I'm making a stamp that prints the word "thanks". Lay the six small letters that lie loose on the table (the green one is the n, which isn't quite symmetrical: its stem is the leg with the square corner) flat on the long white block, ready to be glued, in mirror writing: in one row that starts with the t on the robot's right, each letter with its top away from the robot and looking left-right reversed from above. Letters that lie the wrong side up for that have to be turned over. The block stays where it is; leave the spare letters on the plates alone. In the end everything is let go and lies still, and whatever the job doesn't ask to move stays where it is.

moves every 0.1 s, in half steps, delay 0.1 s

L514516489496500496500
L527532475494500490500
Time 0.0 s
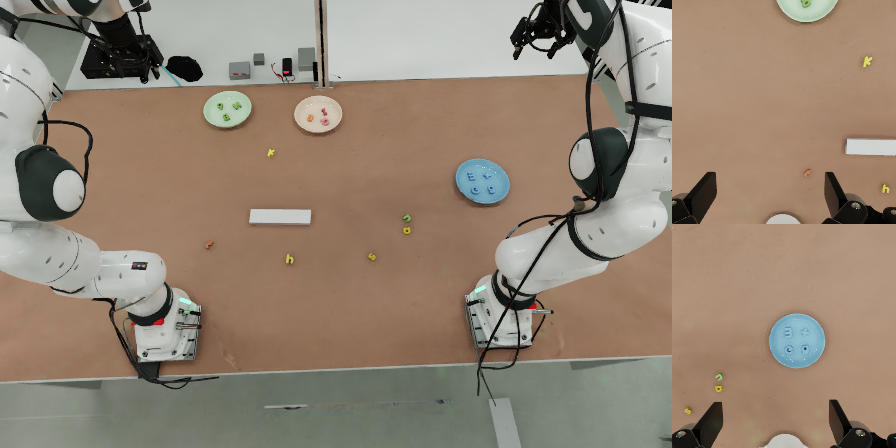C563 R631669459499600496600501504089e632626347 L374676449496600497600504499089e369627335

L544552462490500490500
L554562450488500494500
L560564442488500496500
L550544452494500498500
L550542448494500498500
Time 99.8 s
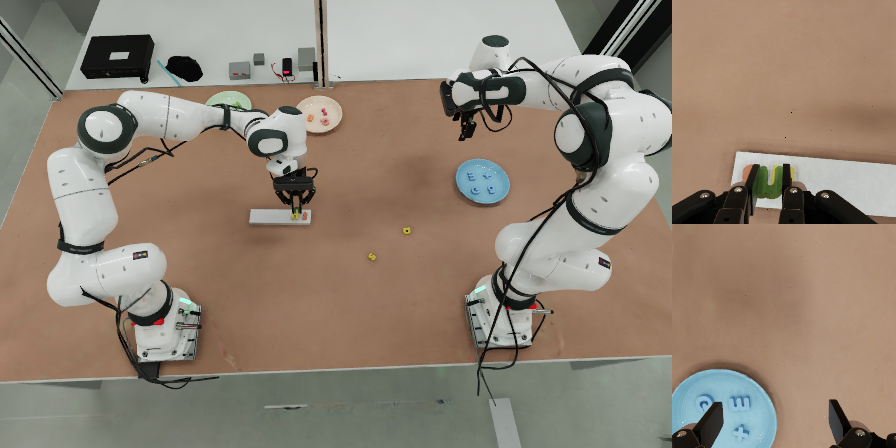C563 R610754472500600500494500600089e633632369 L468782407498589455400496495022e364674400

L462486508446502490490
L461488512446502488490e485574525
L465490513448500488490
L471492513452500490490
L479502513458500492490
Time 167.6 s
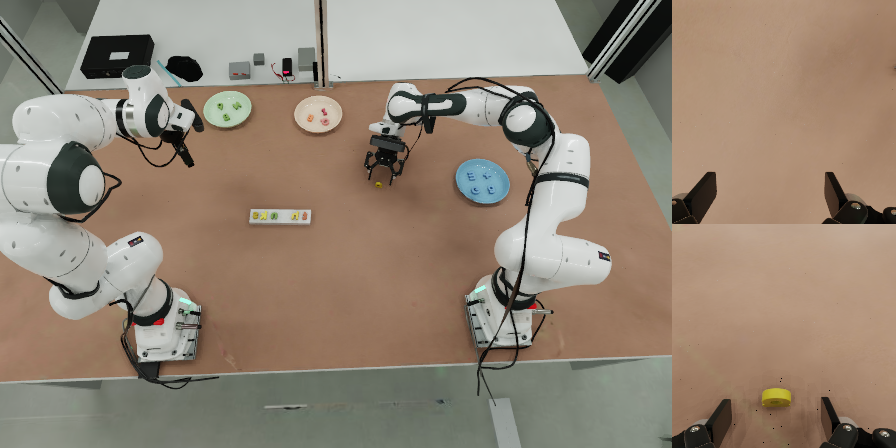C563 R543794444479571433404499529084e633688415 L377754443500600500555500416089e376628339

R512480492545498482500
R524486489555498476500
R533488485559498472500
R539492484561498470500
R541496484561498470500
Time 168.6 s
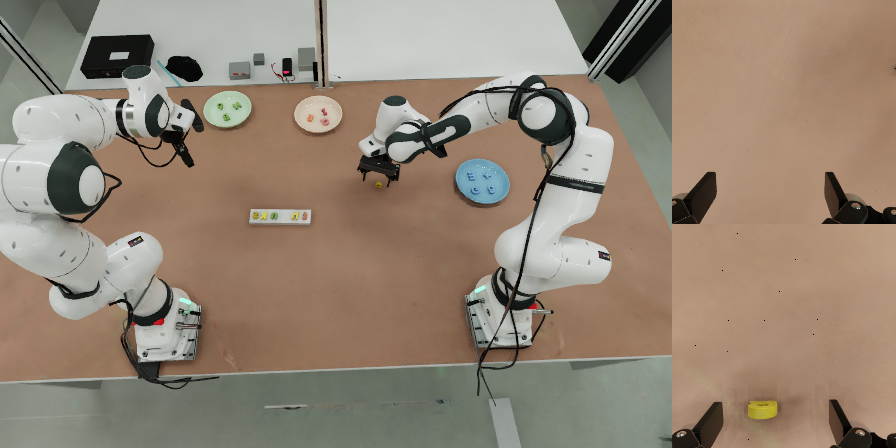C563 R540794443492598482404498530089e628661403 L377754443500600500555500416089e376628339

R528480503563500477500
R526476505563498477500
R522472505563498479500
R520470505563498481500
R516470505561498482500
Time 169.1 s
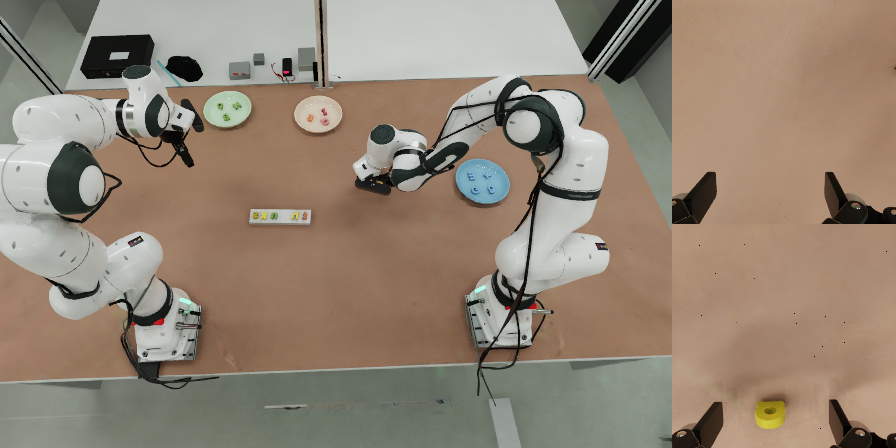C563 R542795442506598517404501530089e615651393 L377754443500600500555500416089e376628339

R514468505559498484500
R516468507557498484500
R516472511553498486500
R514478511549498488500
R511478512536498491500
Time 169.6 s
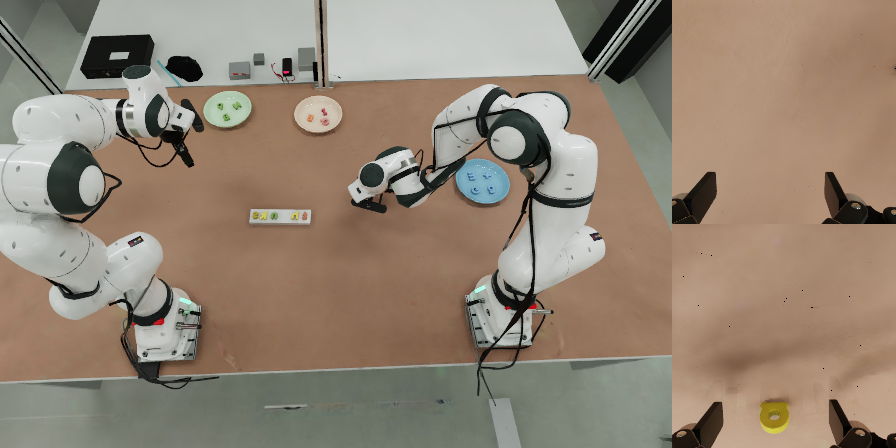C563 R543796441516587546405501530089e604649386 L377754443500600500555500416089e376628339

R509482512534498493500
R508486512532496493500
R506490512530496493500
R504496508528496493500
R500498508524496495500
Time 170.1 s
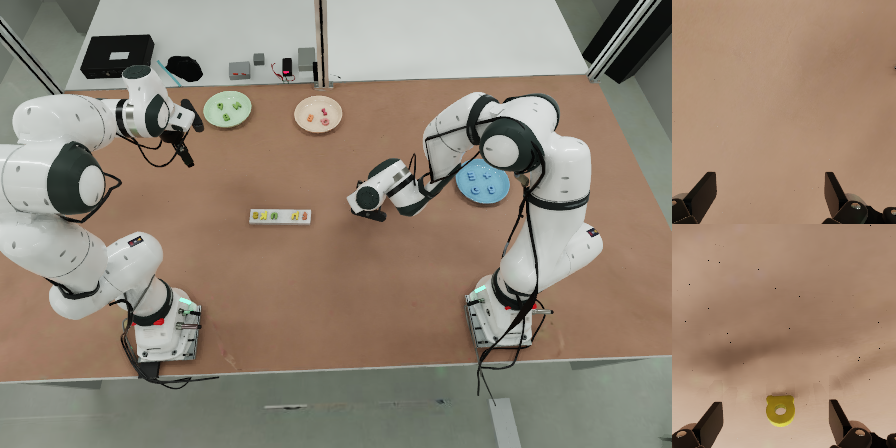C563 R544795442520577560405502530089e599649383 L377754443500600500555500416089e376628339

R498498510520496497500
R498496512514496501500
R495494514512496500500
R495490516510496502500
R495490514510496502500
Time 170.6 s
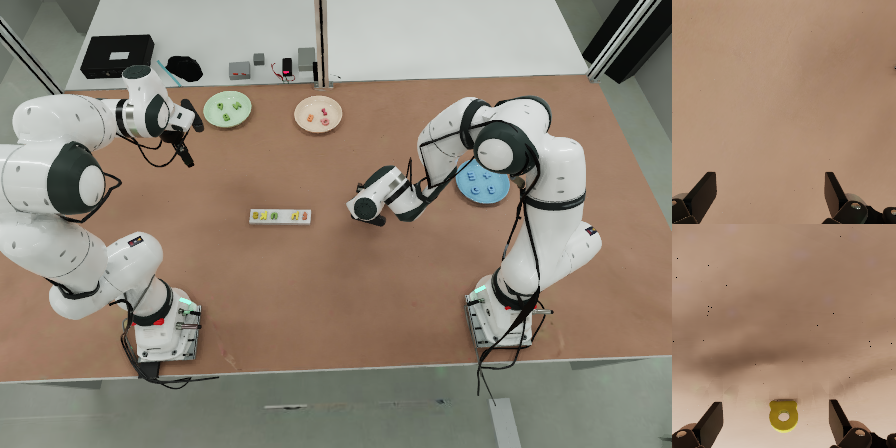C563 R544796441522573565405502530089e596651383 L377754443500600500555500416089e376628339

R496492510508498502500
R498494504
R498496500
hold
hold
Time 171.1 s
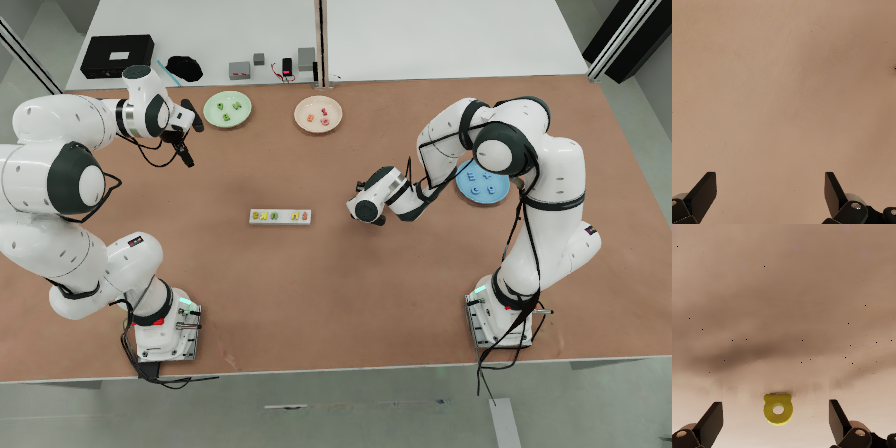C563 R544795443521571568404500529089e596651382 L377754443500600500555500416089e376628339

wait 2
R502500500498498500500
R498500500
R498500500498498500460
R498500500498498500460
R498500500498498500460
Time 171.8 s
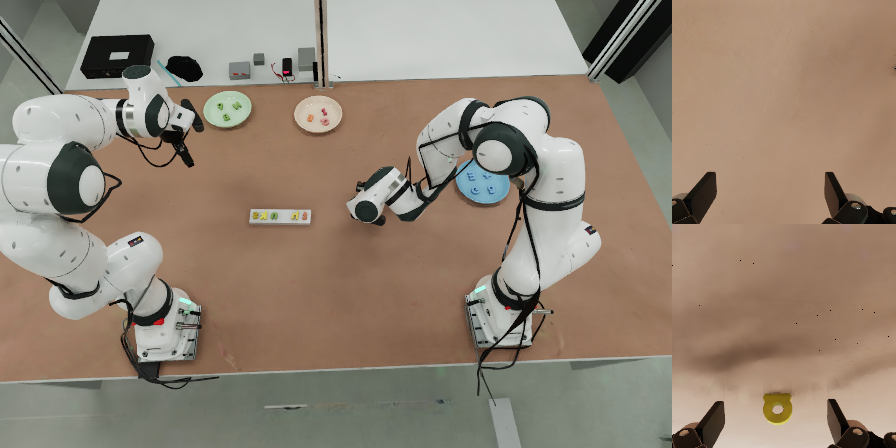C563 R544795443520570568404500529078e596651382 L377754443500600500555500416089e376628339

R500500500498498500460
R500500500498498500460
R500500498498498500460
R500500498498498500473
R500500498498498500476
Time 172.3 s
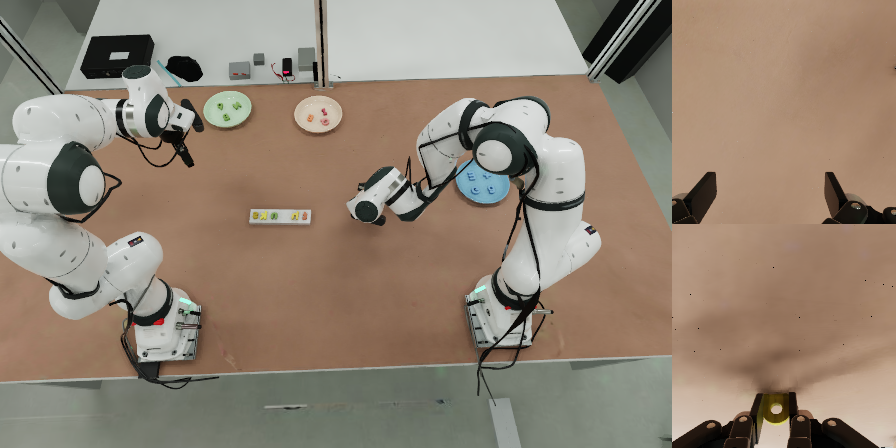C563 R544795443520570568404500529025e596651382 L377754443500600500555500416089e376628339

R500500498498498500476
R500500498498498500476
hold
hold
hold
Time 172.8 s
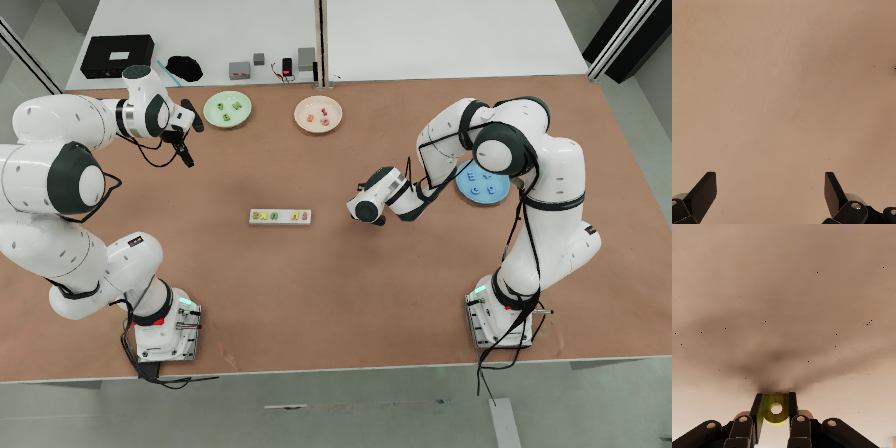C563 R543795443520570568404500528025e596651382 L377754443500600500555500416089e376628339

hold
R502492500
R502484500
R502470500
R502454498
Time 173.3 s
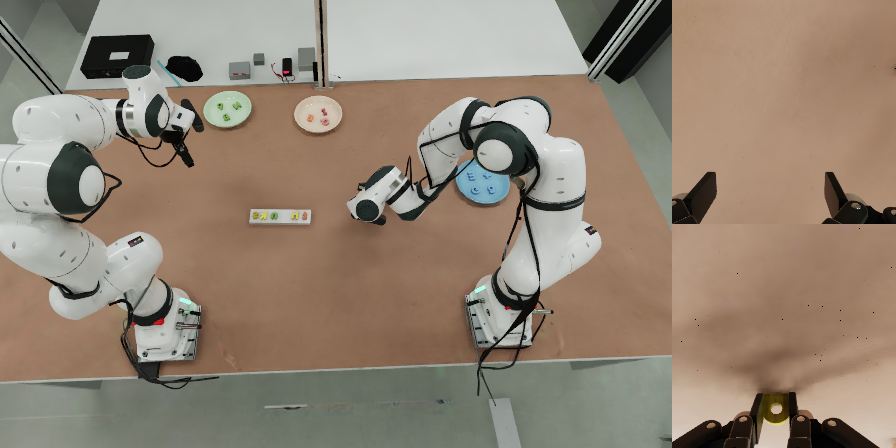C563 R543795443519571568404500527025e596650382 L377754443500600500555500416089e376628339

R494442494498506500490
R491434488494510502490
R481438481488516504490
R471444477484518505490
R459458474478524507490
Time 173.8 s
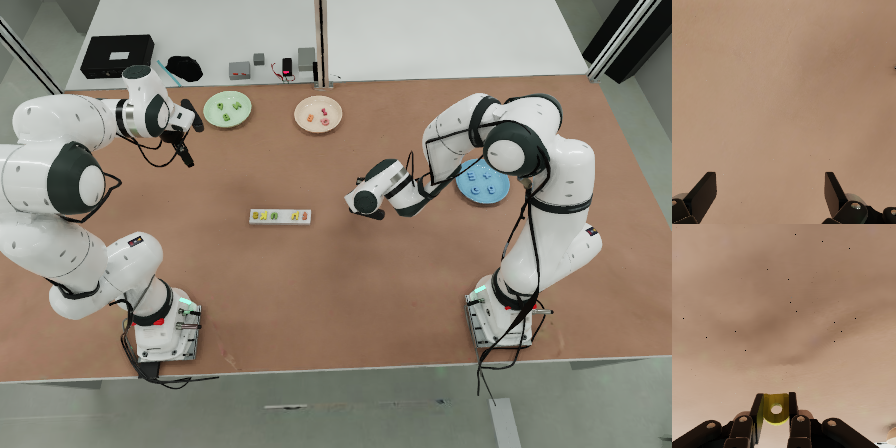C563 R541787443520573565404500530025e599646379 L377754443500600500555500416089e376628339

R447470474474528509490
R431484471467532513490
R419494469463536517490
R413504466461538518490
R407514464459540520490
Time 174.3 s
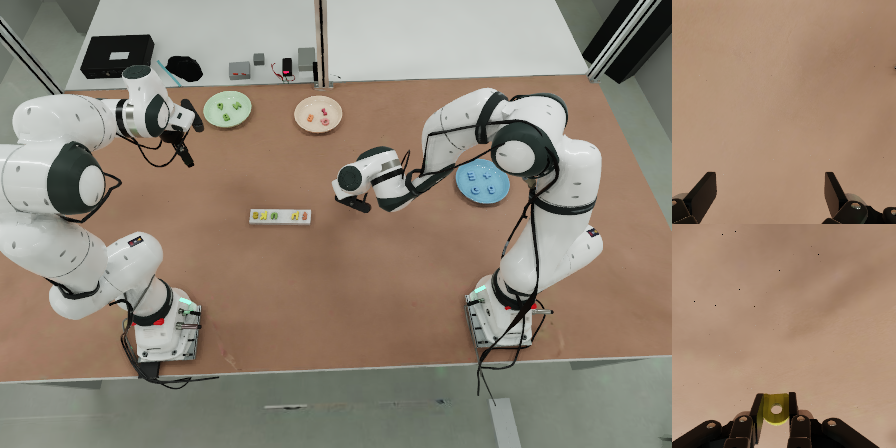C563 R532780438523584549410499544025e601645378 L377754443500600500555500416089e376628339

R405524462457542522490
R406528460457542522490
R406528460457542524490
R406524458457542524490
R404522456457542526490
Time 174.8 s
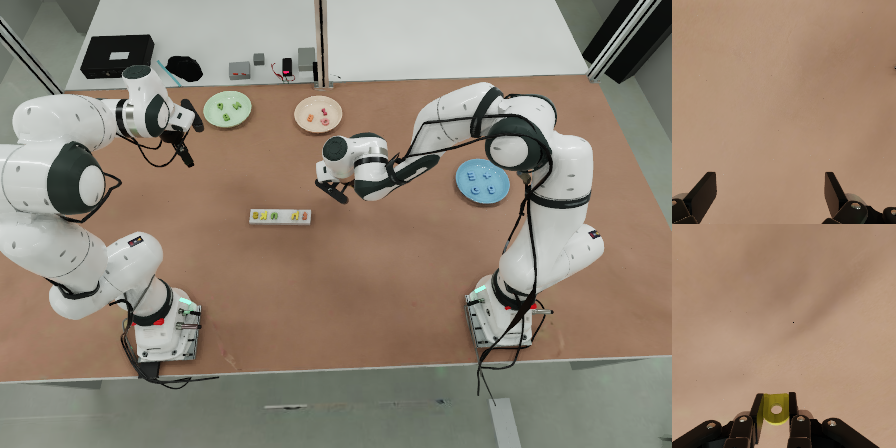C563 R517780433516595526423496564025e600649383 L377754443500600500555500416089e376628339

R402520454459542530490
R398518454461542532490
R398518452461544534490
R398518450462544536490
R396516450464544537490e495544536
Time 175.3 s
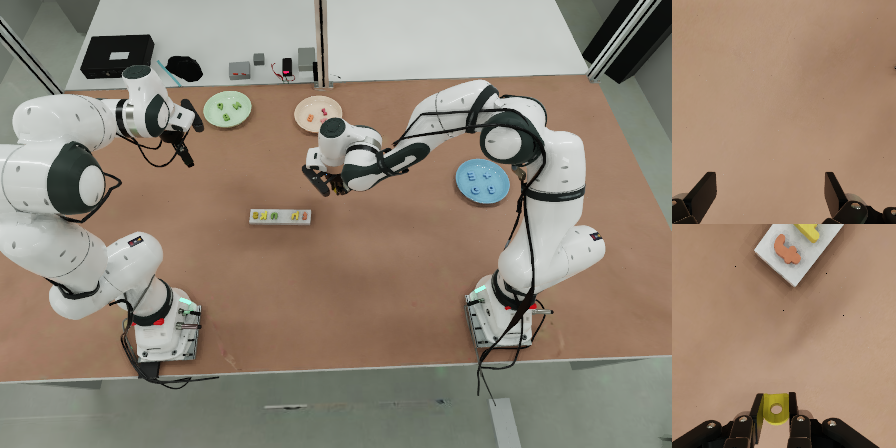C563 R502780428500600505439496579025e600655390 L377754443500600500555500416089e376628339

R398516450466544539490e493542532
R400514450466542537490
R406512450468542537490
R412512450471540535490
R418514451473538535490
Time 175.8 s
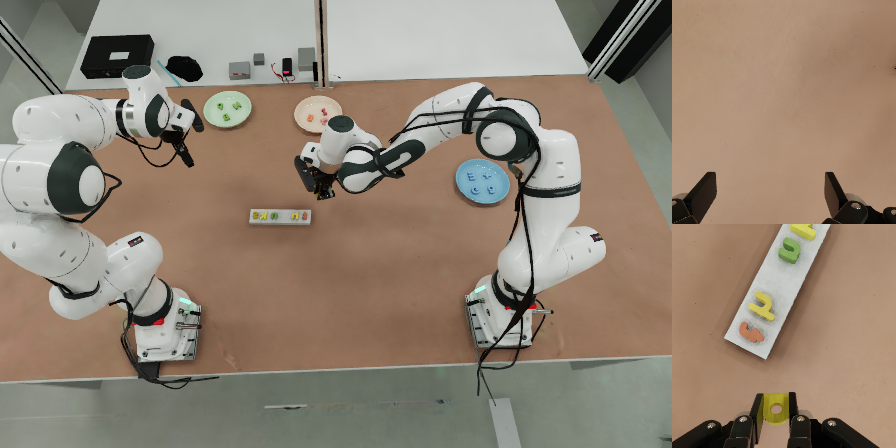C563 R486780423475597495459494591025e600659394 L377754443500600500555500416089e376628339

R424514451475536533490
R428512451475534531490
R432512453477532529490
R436512457479530527490
R438514459481530525490
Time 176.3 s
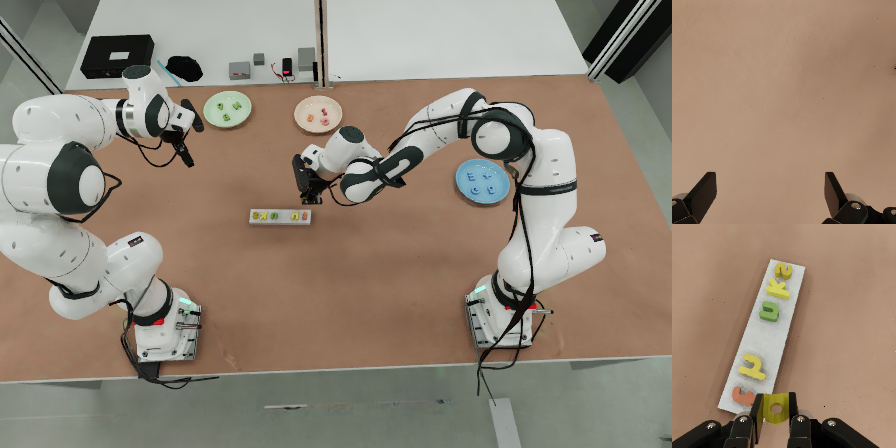C563 R473780418453588494477494597025e599663396 L377754443500600500555500416089e376628339

R442518462483528521490
R445520466483528519490
R449522468485526517490
R453522472485524515490
R459522476487522513490
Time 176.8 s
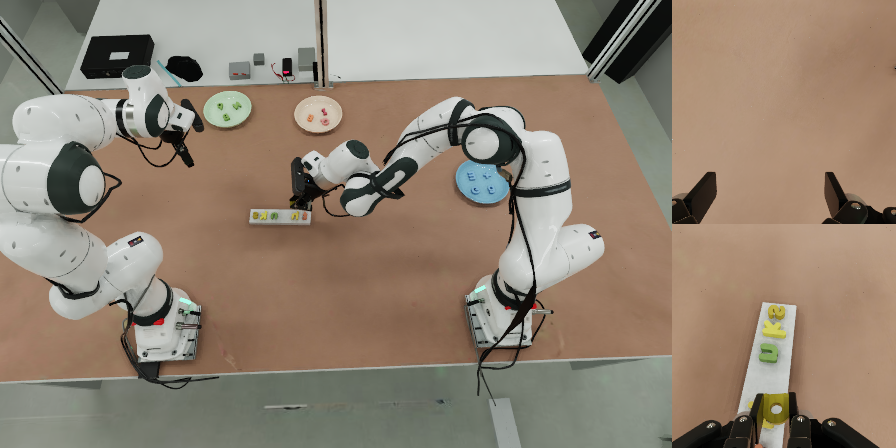C563 R464779414438579498490495599025e594666395 L377754443500600500555500416089e376628339

R461522478487520513490
R465524481490518512490
R469524481490516510490
R475534483490516506490
R477542483490514504490
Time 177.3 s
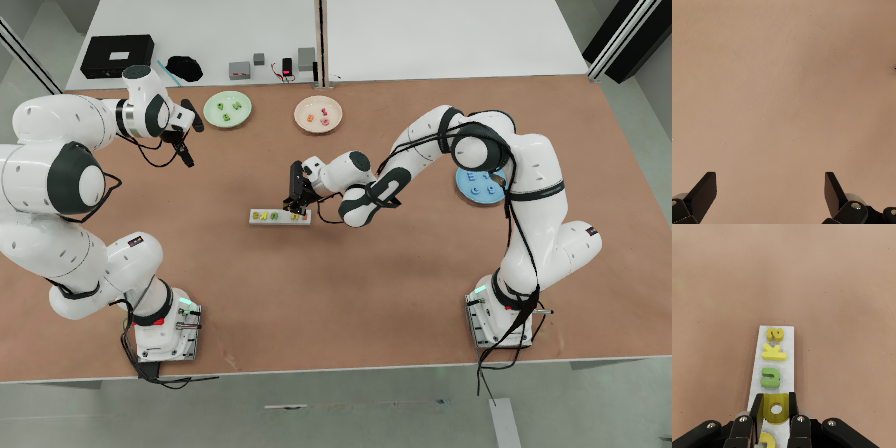C563 R459778412431572502498495600025e589668393 L377754443500600500555500416089e376628339

R481546485490512502490
R481548487490512502490
R482546491490510500490
R484544493490510500490
R484540495490508498490
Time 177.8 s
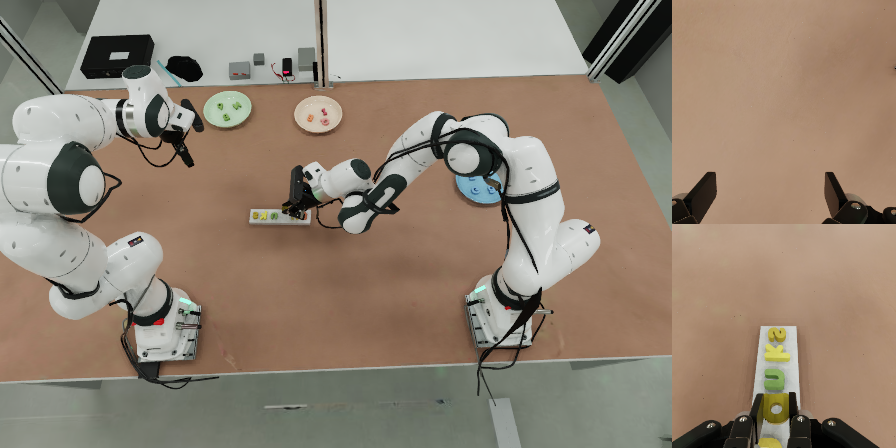C563 R458782410429570504501496600025e586670392 L377754443500600500555500416089e376628339

R482536497490508498490
R482532497490508498490
R482530495490508498490
R482530495490508498490
R484530493492508498490
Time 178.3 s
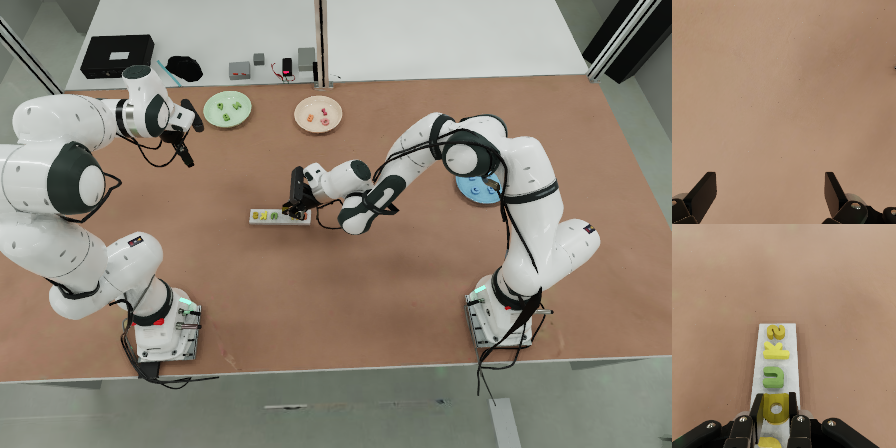C563 R458783411429570504501496600025e585671392 L377754443500600500555500416089e376628339

R484528493492508498490
R484526493492506498490
R488524494494504500490
R496520500
R504518502
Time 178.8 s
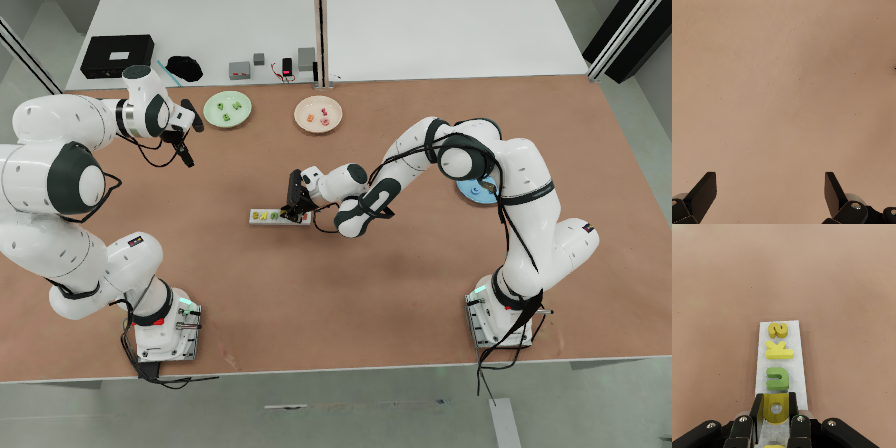C563 R456787409429571503504500600025e583674392 L377754443500600500555500416089e376628339

R508514502
R508510502
R506506500
R506502500
R504500500
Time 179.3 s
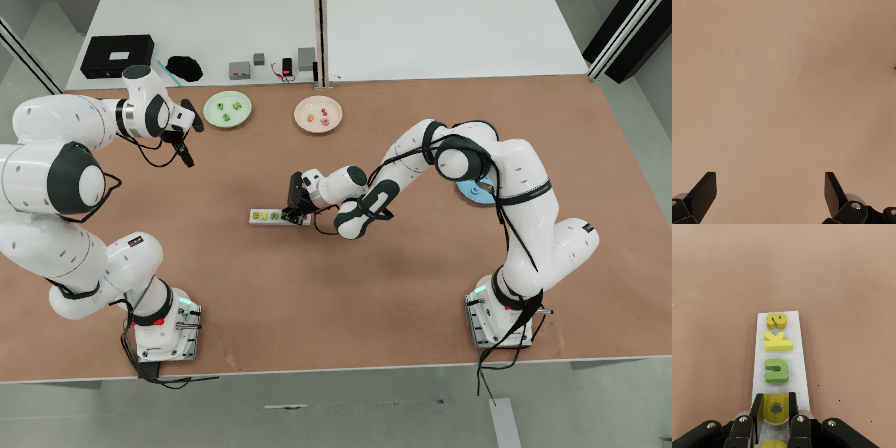C563 R456790409430571503505501600025e582676392 L377754443500600500555500416089e376628339

R504498500
R504496502
R504494502
R504494502
R504494502
R504496500
R504496500
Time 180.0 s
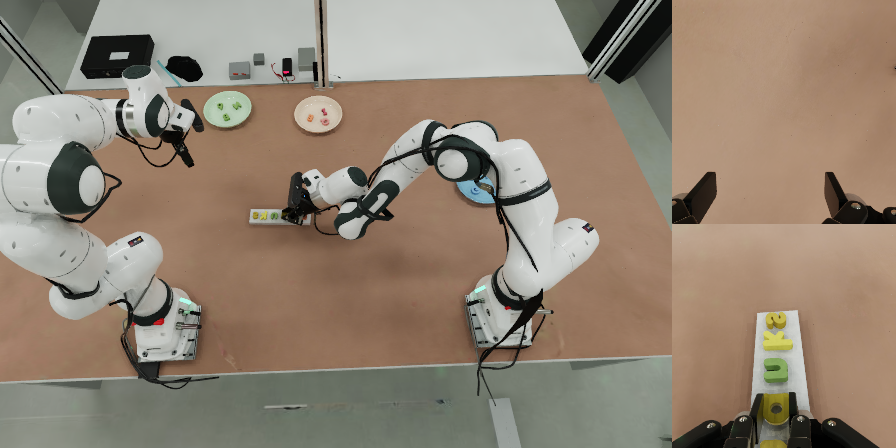C563 R456790409429571503506501600025e582677392 L377754443500600500555500416089e376628339

R504498498
R504498498
R504498498
R504498498
R504498498
R504498498
R504500498500498498540
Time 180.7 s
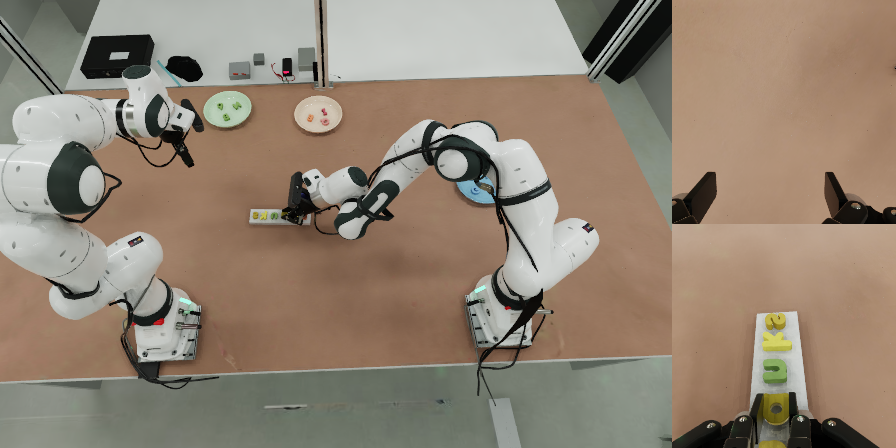C563 R456790410429570503505500600025e582677392 L377754443500600500555500416089e376628339

R504500498500500498540
R504496498500500498540
R504492498500500498540
R504482498500500498539
R504470498500500498525
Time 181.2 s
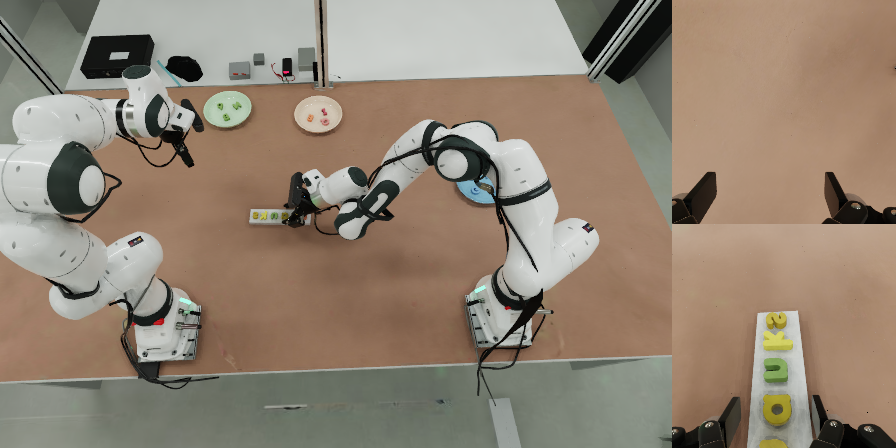C563 R456790409429571503505500600071e582676392 L377754443500600500555500416089e376628339

R506460498500500492511
R508454498498500488500
R512444496497500476500
R514432495495502468500
R514426495495504464500
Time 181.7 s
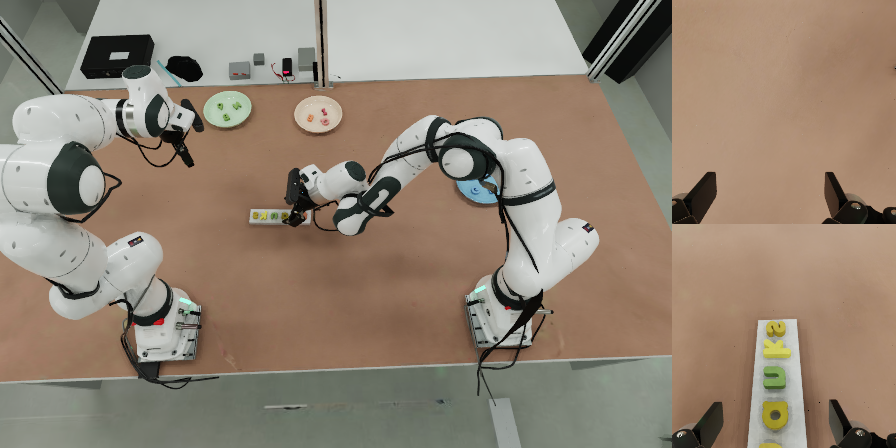C563 R456785410433574503503499600089e583671390 L377754443500600500555500416089e376628339

R514424495496504462500
R514432495496504462500
R512444498496506462500
R508456502496506462500
R504464506495506464500
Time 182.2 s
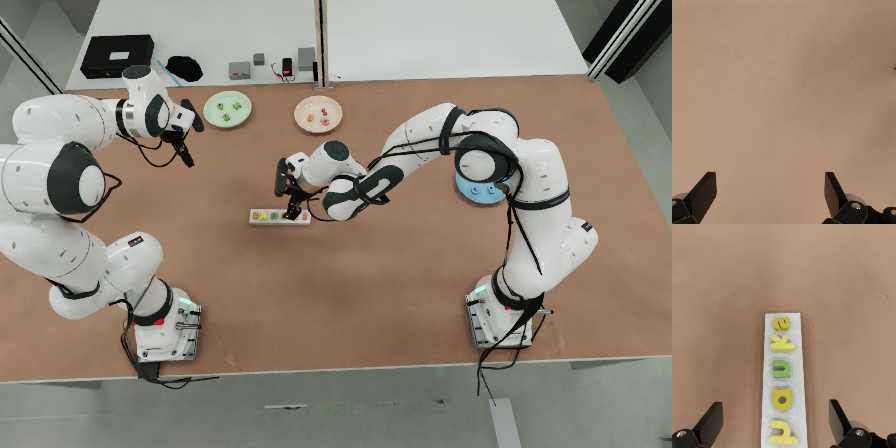C563 R459773408452587502502499600089e585658382 L377754443500600500555500416089e376628339

R502468508495506464500
R500470510497506464500
R500468512497508464500
R500468512497508464500
R498468512497508464500
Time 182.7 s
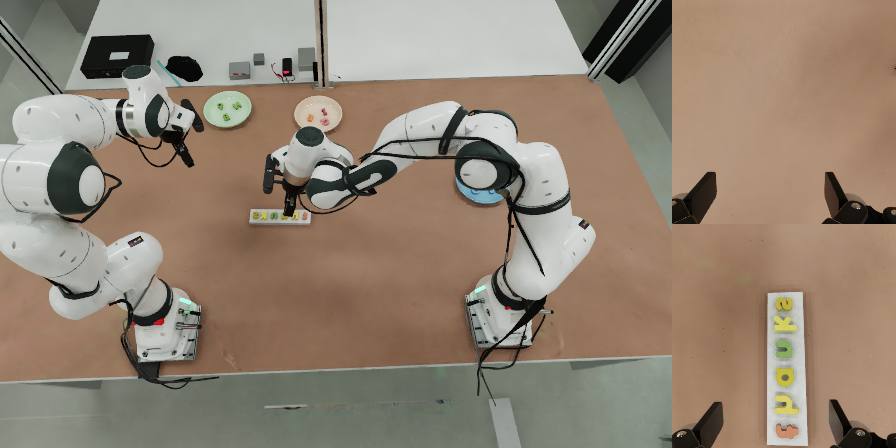C563 R461768408473596501502500600089e583657377 L377754443500600500555500416089e376628339

R496470512497506464500
R491488514497506468500
R487506515497508470500
R485524519499508478500
R485534521499508482500
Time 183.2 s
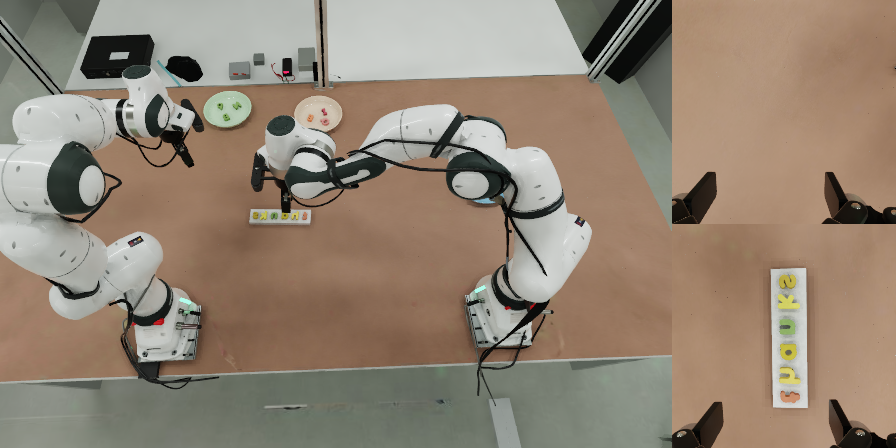C563 R464762406494600500501500600089e578659374 L377754443500600500555500416089e376628339

R485530523500508488500
R489520526502506492500
R491512526504506494500
R493506524504506496500
R495504522504506496500
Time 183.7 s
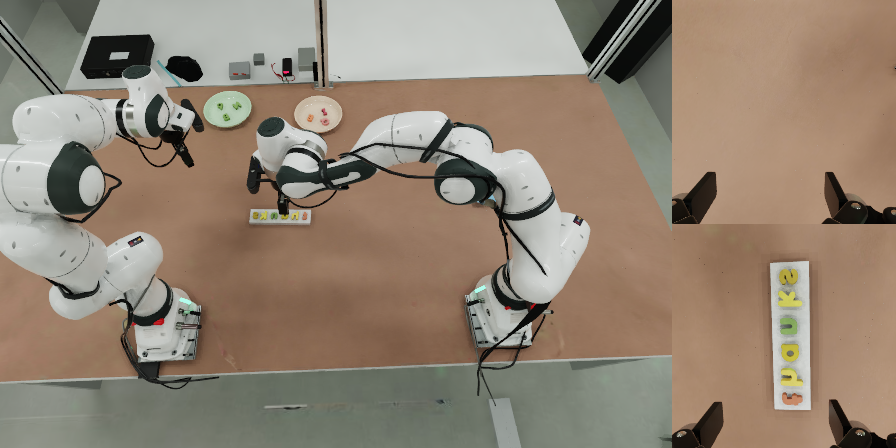C563 R463765407499600498502502600089e573665374 L377754443500600500555500416089e376628339

R495504522504506496500
R493506520504504496500
R491504516
R492502510
R496500504
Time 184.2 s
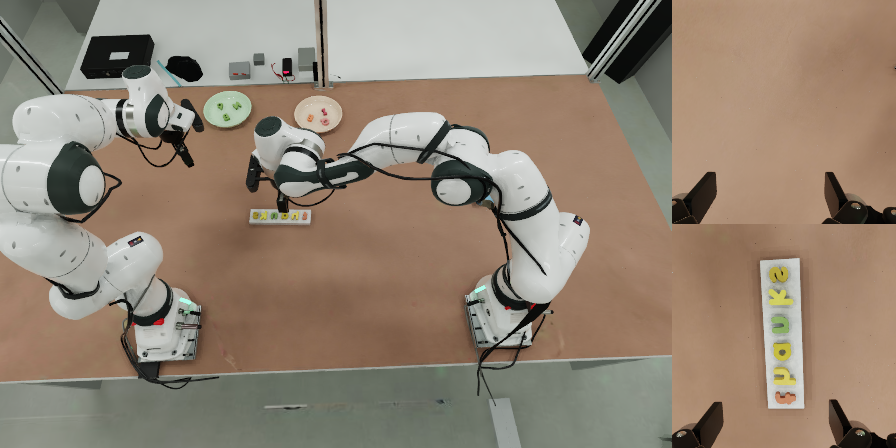C563 R462766409501600499504501600089e572667375 L377754443500600500555500416089e376628339

hold
R502496498
R504496498
R504496498
R504496498
R504496498
R504496498
R504496498
R504496498
R504496498
R504496498
R504496498
R504498498
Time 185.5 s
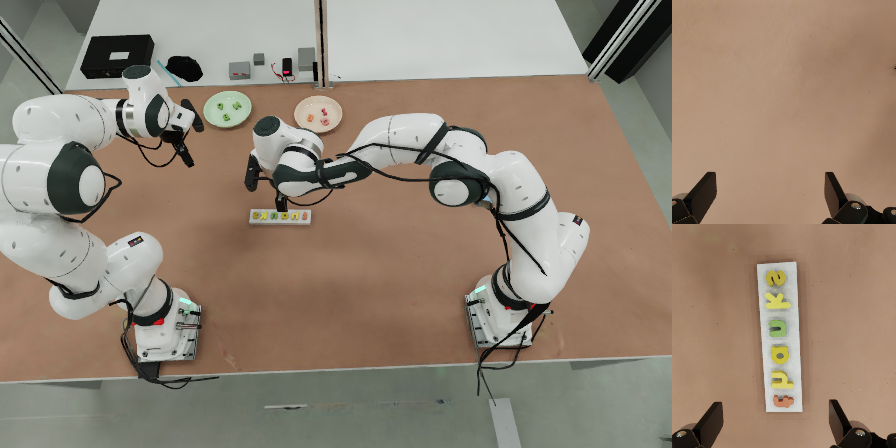C563 R461766410501600500504500600089e572668375 L377754443500600500555500416089e376628339

R504500498
R504500498
R504502498
hold
hold
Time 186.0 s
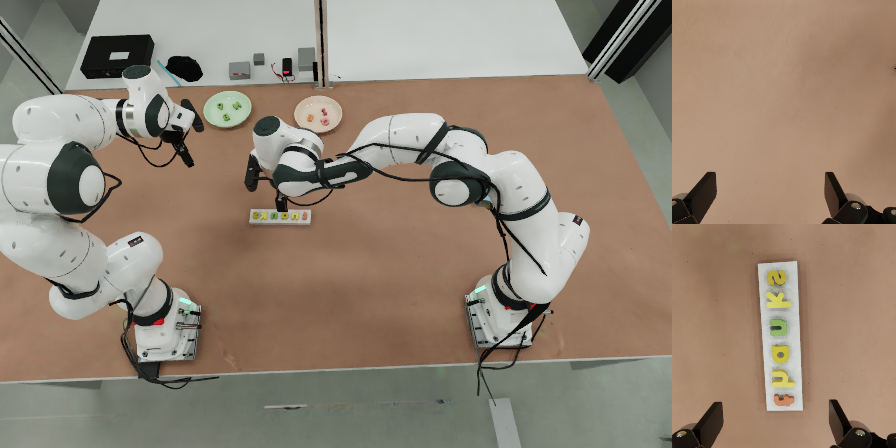C563 R462766409501600500504500600089e572668375 L377754443500600500555500416089e376628339

hold
hold
hold
hold
hold
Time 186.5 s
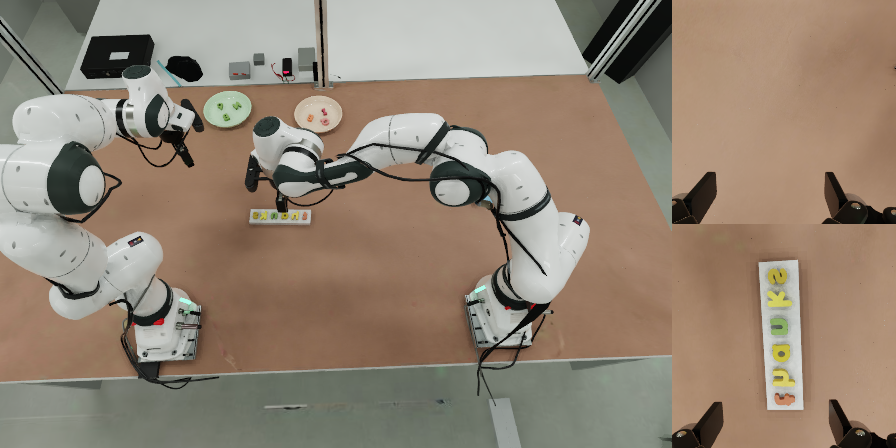C563 R462766409501600500504500600089e572668375 L377754443500600500555500416089e376628339

done
